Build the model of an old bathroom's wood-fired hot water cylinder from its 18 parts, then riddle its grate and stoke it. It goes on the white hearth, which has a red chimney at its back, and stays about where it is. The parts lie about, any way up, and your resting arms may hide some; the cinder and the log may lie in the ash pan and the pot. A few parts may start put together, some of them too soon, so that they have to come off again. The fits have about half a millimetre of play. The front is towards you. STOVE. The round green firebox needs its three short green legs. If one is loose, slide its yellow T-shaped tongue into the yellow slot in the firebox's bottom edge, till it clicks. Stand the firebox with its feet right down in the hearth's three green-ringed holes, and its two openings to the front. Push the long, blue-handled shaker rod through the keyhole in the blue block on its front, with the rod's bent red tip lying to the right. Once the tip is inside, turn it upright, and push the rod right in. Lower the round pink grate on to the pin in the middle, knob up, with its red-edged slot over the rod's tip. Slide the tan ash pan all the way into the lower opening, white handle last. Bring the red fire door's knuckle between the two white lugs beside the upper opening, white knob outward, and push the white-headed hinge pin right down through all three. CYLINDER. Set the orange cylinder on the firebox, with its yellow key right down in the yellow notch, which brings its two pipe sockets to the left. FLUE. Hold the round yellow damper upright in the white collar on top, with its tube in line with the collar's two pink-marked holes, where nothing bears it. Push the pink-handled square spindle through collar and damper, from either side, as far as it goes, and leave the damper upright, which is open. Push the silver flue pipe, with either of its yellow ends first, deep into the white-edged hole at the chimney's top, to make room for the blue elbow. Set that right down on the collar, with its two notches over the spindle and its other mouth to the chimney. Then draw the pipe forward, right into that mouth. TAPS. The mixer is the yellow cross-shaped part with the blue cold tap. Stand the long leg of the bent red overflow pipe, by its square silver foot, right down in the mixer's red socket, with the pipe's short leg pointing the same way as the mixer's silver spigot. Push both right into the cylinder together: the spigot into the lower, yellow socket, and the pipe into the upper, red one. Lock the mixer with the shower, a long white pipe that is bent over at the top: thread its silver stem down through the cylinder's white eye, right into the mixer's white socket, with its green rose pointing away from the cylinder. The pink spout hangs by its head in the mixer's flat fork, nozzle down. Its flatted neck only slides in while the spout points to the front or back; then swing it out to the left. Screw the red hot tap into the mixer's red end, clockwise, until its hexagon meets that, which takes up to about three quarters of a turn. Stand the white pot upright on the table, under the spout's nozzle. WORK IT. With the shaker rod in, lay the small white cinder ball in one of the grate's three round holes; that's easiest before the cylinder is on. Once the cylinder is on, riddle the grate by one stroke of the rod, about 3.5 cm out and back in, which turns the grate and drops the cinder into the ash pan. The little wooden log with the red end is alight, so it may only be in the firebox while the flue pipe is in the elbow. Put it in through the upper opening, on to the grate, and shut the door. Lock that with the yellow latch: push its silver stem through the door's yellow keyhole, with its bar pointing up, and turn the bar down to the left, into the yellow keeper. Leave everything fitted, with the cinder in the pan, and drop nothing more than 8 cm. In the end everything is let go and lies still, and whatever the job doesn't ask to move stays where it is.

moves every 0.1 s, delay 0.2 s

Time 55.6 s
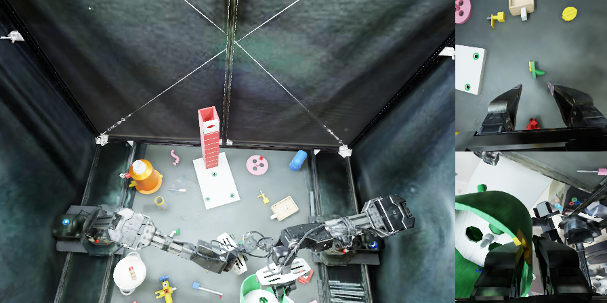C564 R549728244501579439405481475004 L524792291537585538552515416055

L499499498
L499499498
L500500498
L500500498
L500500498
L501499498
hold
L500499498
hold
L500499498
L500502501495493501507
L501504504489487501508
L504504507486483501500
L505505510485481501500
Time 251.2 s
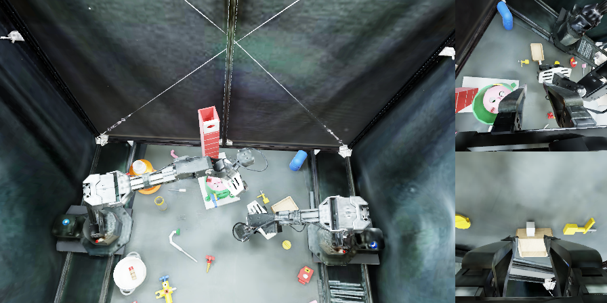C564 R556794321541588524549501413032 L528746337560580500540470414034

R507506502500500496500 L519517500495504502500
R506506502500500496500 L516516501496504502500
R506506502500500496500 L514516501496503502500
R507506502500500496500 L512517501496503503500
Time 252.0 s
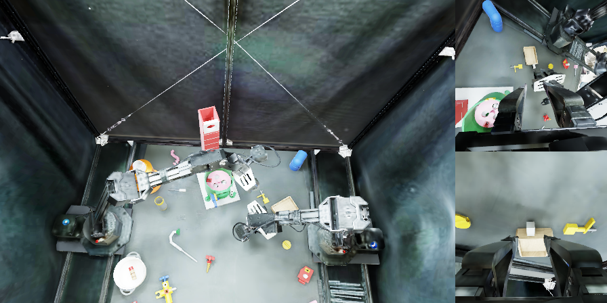C564 R556794321541588524549501413032 L538746338559580489535462414034

R507507502500499496500 L503513498
R506506502500500496500 L503513498
R506506501500500496500 L503514499
R506506502500500496500 L503513499
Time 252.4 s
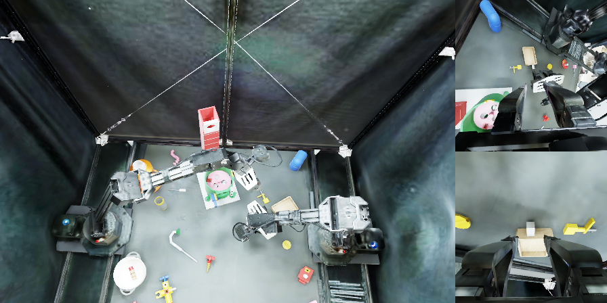C564 R556794321541588524549501413032 L539746338559580488534462414034

R506506502500500496500 L503513499
R506506501500499496500 L503514499
R506506502500499496500 L503514499
R506506502500500496500 L503514499
R507506502500500496500 L503515499
R506506502500500496500 L503514499
R507506502500499495500 L503515499
R506506501500499496500 L503515499
R506507502500500496500 L503515499
R506506502500500496500 L503511500
R506506502500500496500 L501508500
R506506501500499496500 L501506500
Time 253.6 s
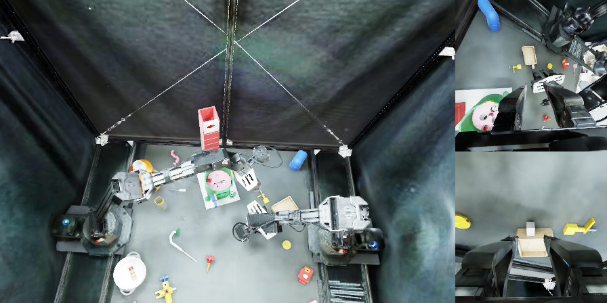C564 R556794321541588524549501413032 L539748337558580487534461414034

R506506501500499496500 L501506500
R506506502500500496500 L501505500
R506506502500500496500 L501506500
R507506501500500496500 L501505500
R507506502500500496500 L501505500
R506506502500500496500 L501505500
R506506502500499496500 L501504500
R507506502500500496500 L500503500
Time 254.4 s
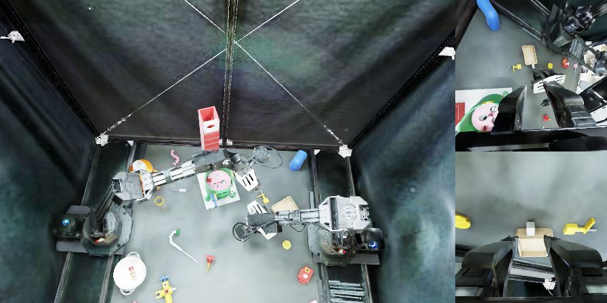C564 R556794321541588524549501413032 L539749337558580487534461414034

R506506502500500496500 L500502500
R506506502500500496500
R506506501500499496500
R506506501500499496500
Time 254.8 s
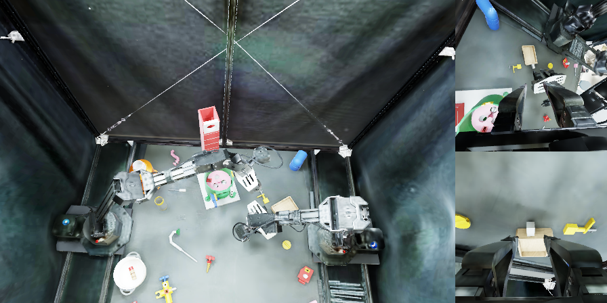C564 R556794321541588524549501413032 L539749337558580487534461414034

R511512505500499496500
R516519509500499495500
R517523509500500495500
R518523509500501495500
R517520508500500495500
R514517507500500495500
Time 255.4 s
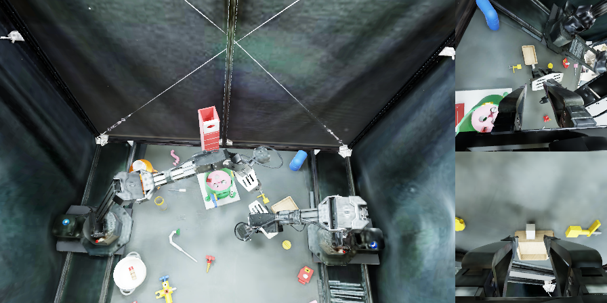C564 R558798322541588525550501413032 L539749337558580487534461414034

R514516506500500495500
R514515505500501495500
R513515505500501495500
R513514505500501495500
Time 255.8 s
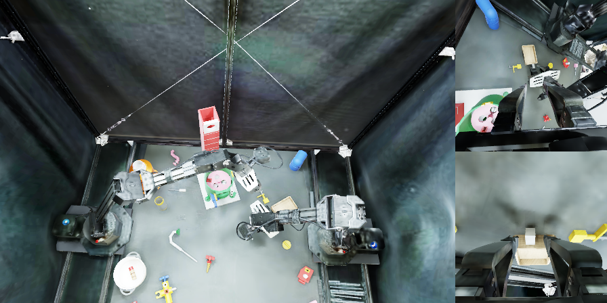C564 R560802324541588525550501413032 L539750337558581486534461414034

R510510504500500496500
R507507502500500496500
R507505502500500496500
R507505502500500496500
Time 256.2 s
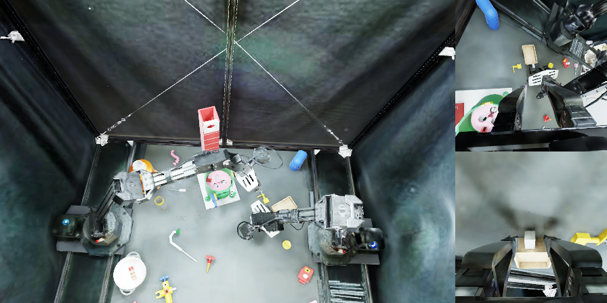C564 R561804324541588525550501413032 L539750337558581486534461414034

R507506502500500496500
R507506502500500496500
R507506502500500496500
R507506502500500496500
R507505502500500496500
R507505502500500496500
R507506501500500496500
R507506502500500496500
R507505502500500496500
R508506502500500496500
R508506502500500496500
R506505501500500497500
R508506501500500496500
R507505502500500497500
R507504502500500496500
R509506502500501496500
R510507503500501495500
R512509503500501494500
R514511504500500493500
R516511504500501493500
R515511504501501493500
R512509503500500494468
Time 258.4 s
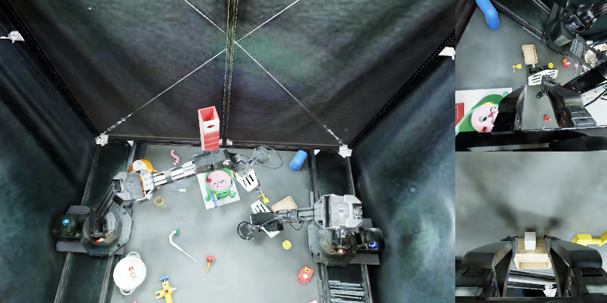C564 R562805325543587525550500413032 L539750338558581486534461414034

R508506502500500496468
R508505502500500496482
R508506502500500496487
R508506502500500496487
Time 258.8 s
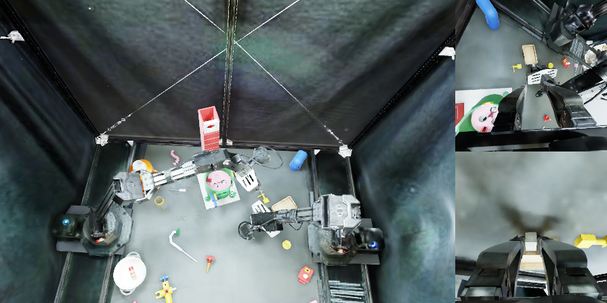C564 R563805325544586525549500413013 L539750338558581486534461414034

R508505502500500496487
R508506502500500496490
R508505502500500496490
R508505502500500496490
R508506502500500496490
R508505502500500496490
R508505502500500496490
R509506502500500496490
R508505502500500496490
R508506502500500496490
R502486501500500498490 L497487497503499500500
R497466500499500501490 L493475494505498500500
R494462499499494501490 L492463489506498499500
R494468499500489499490 L492456486507498498500
R495481498501486497490 L491454484508498499500
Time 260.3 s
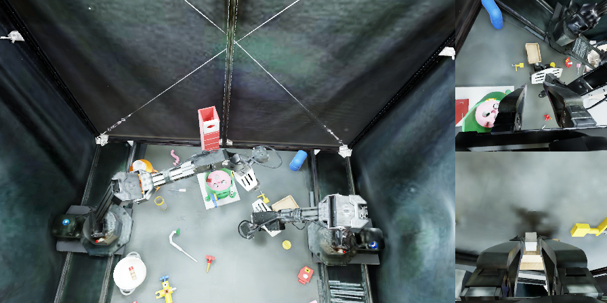C564 R562800325543587525549500413013 L538749338556582489536464414034

R494489498501485497490 L489455484509497499500
R492492498501484498490 L487454484510497499500
R494496499501489498490 L491465488507498499500
R492498499501489497490 L489468488508498499500
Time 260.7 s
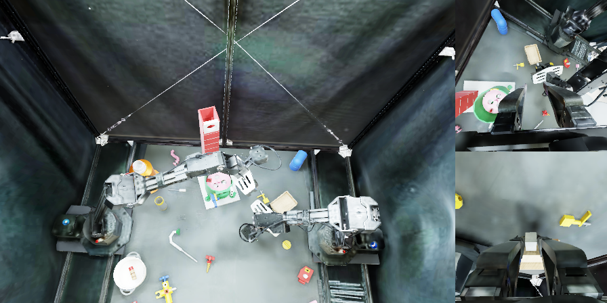C564 R559790324537588531562501422013 L533734334556583500539473412034

R489499498501487497490 L486466487510496500500
R487499497501485497490 L483459483512495499500
R491500498500489498490 L489470485508497499500
R489502497501487497490 L485475484510496500500
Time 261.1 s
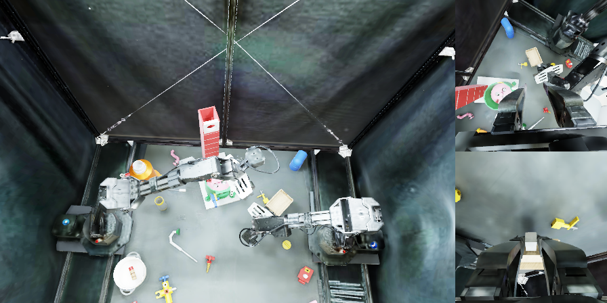C564 R556788323532587536573502431013 L529724331555583511543483411034

R484503496501484497490 L480475483514494502500
R485504495501485497490 L481478483513495502500
R482507494501483497490 L479486477515496502500
R476507493501480497490 L474490479518493501500
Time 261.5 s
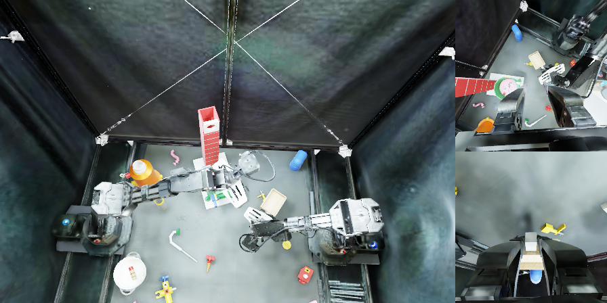C564 R551787321526587541583502444013 L523715325553581524548495412034

R472508492501478497490 L471501476520493501500
R471508491501478497490 L473512473520494502500
R480508494502484497490 L482513482515495502500
R482508495502486497490 L484519486513496502500
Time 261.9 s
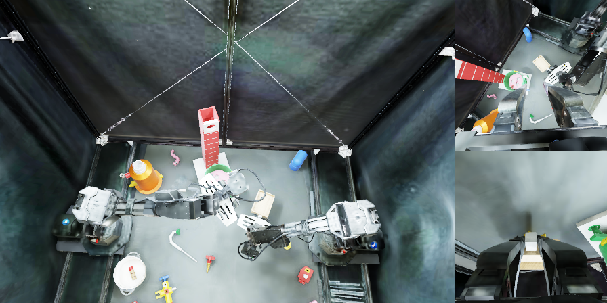C564 R542788318516587546593502464013 L513713318550575544554513417034

R480509494502486497490 L482525488514495502500
R478509494502485497490 L482530484514495502500
R478509493501484498490 L483533483514496502500
R479509494501484498490 L484535486513496502500
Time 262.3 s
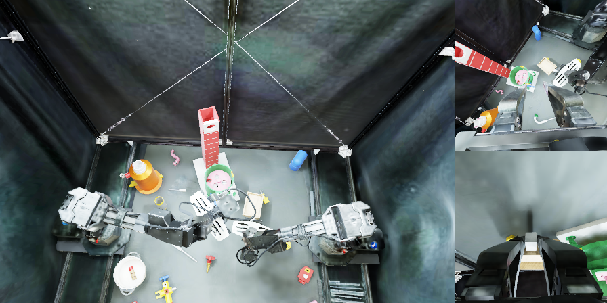C564 R534789316508587549598502481013 L506720313545568558559526424034

R480509494501485497490 L484536487513496502500
R486508496502489497490 L489524492510497501500
R482509494502486497490 L492524492508498501500
R476509493502481497490 L492528493508498501500
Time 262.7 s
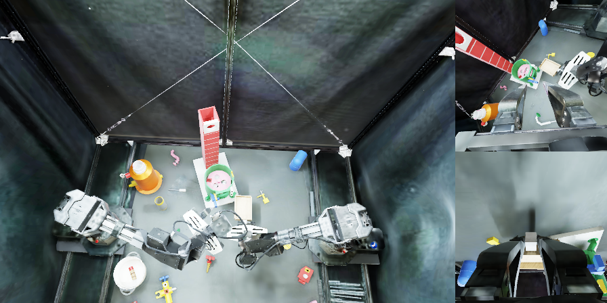C564 R527789313499587550600502498013 L500732308541561568562537431034

R472508490502478498490 L492534491509498502500
R471507490502477498490 L492538488510498503500
R482507495502485498490 L491541489511498503500
R493506499501493498490 L491543489511498503500
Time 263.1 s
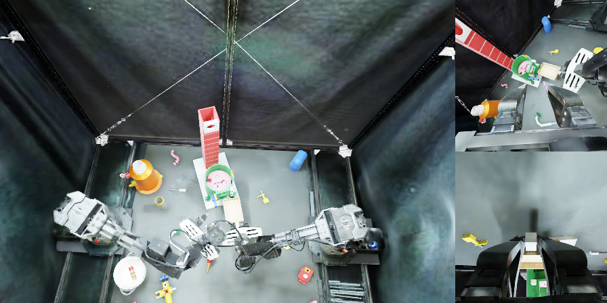C564 R519790310489586549598502520013 L497740305539556573564541435034

R500507502501498498490 L489544489511498503500
R500507502 L493531492508498502500
R501507503501499497490 L493531493508499502500
R501506503501500497490 L492536493509498501500
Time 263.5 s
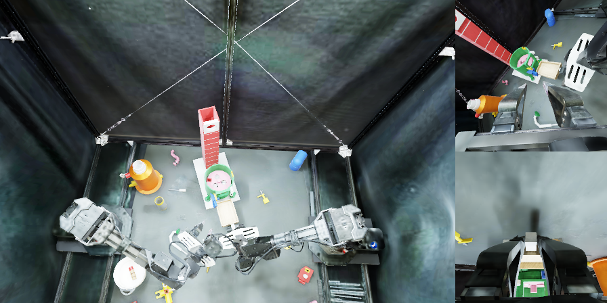C564 R515790309484586548596502528013 L494753302535550579565548441034

R502507503502499497490 L490544491510498502500
R501507502502499497490 L493531492508499502500
R501506503 L492531493508499502500
R501507502 L491536493508499501500
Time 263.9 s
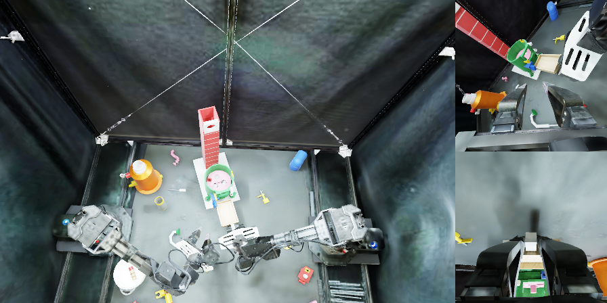C564 R515790309484586548596502529013 L491764300533544583566552446034

R501507503 L491541492509499502500
R501507503 L493531494507500502500
R501507503 L493527495506499501500
R501507502 L494524496506499500500
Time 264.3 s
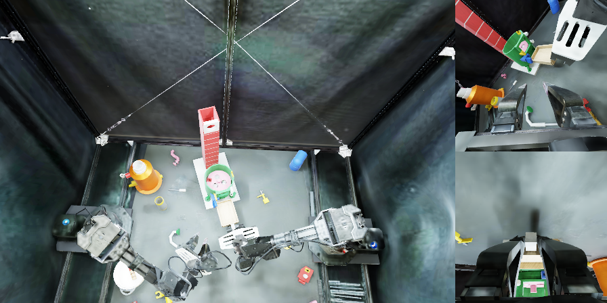C564 R515790309484586548596502528013 L489775297530540587567556451034

R500506503 L494523495506499501500
R501505502 L495520495505500501500
R501505502 L495518496505500500500
R500505502 L496515496504500500500
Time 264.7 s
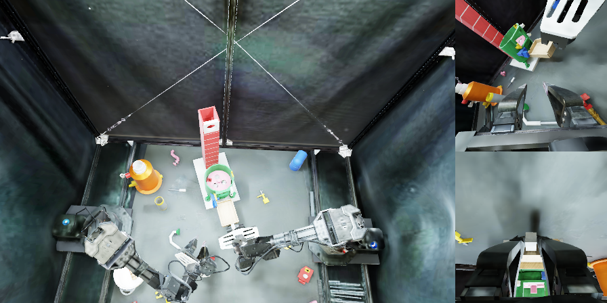C564 R516790309485586548596501528013 L487782296529537588567558454034

R501505502 L497512496504500500500
R501504502 L497511497503500500500
R501505502 L498511497503500500500
R500504502 L498509497
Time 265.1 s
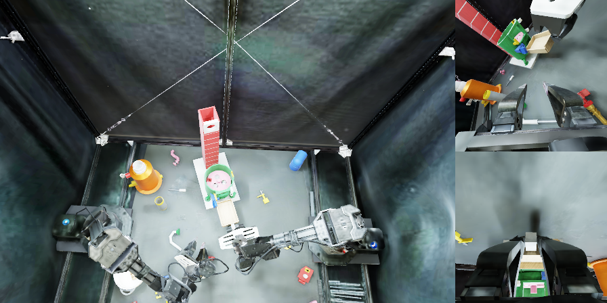C564 R515791309485586548596501529013 L486787296528535589567559456034

R500505501 L499505498
R500503502 L499502499
L500502499
L500502499
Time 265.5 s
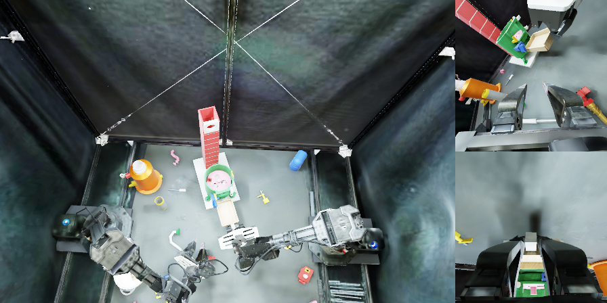C564 R516791309485586548596500529013 L486788295528535590567560456034

L500502499
L500502499
R501502501 L500502499
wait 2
L500502499
L500502499
L499502500
hold
L499502499
L500502499
R500500506 L499502499
R500500513501501500490 L499502499
R497498515 L500502499
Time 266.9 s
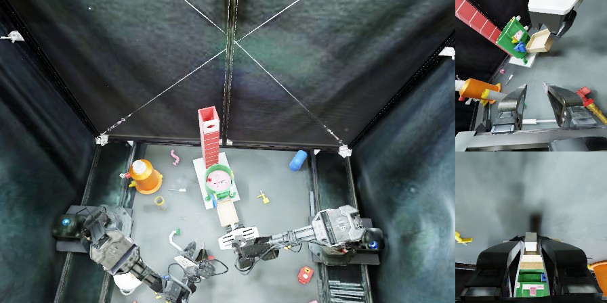C564 R515792310486586549596499529013 L486788295528534590567560456034

R494497513501501501490 L500502499
R493498512 L500502499
R494501512 L500501499
R495500513 L499502499
